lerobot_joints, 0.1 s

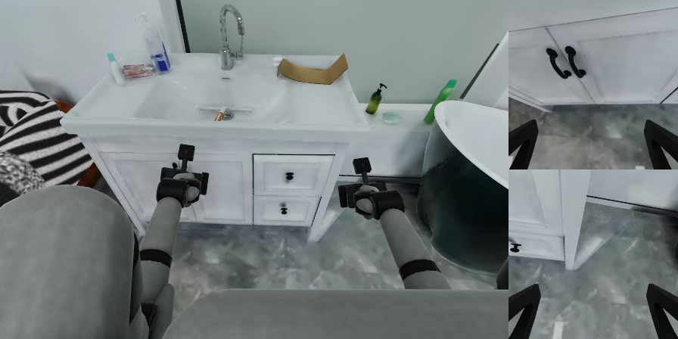R joints 7 13 0 -96 0 40 -1, 579 -271 -156, 71 -11 -69, 2 -98 18, 89. L joints 5 14 1 -98 1 41 0, 601 277 -119, 76 12 -64, 0 -98 -18, 89. Torso joints 557. Base. Camera 63 59 484, 69 0 -72, 0 -100 0
{"right_j1.pos": 6.8, "right_j2.pos": 13.4, "right_j3.pos": 0.0, "right_j4.pos": -96.4, "right_j5.pos": 0.1, "right_j6.pos": 40.3, "right_j7.pos": -0.6, "right_grip.pos": 99, "left_j1.pos": 4.7, "left_j2.pos": 13.7, "left_j3.pos": 0.6, "left_j4.pos": -98.4, "left_j5.pos": 1.2, "left_j6.pos": 40.9, "left_j7.pos": 0.0, "left_grip.pos": 99, "t1.pos": 556.8, "forward.pos": 0.0, "left.pos": 0.0, "turn_left.pos": 0.0}

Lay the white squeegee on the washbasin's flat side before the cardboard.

{"right_j1.pos": 6.8, "right_j2.pos": 13.4, "right_j3.pos": 0.0, "right_j4.pos": -97.0, "right_j5.pos": 0.3, "right_j6.pos": 40.7, "right_j7.pos": -0.6, "right_grip.pos": 99, "left_j1.pos": 4.6, "left_j2.pos": 13.8, "left_j3.pos": 0.6, "left_j4.pos": -98.7, "left_j5.pos": 1.5, "left_j6.pos": 41.1, "left_j7.pos": 0.0, "left_grip.pos": 100, "t1.pos": 563.3, "forward.pos": 0.0, "left.pos": 0.0, "turn_left.pos": 0.0}
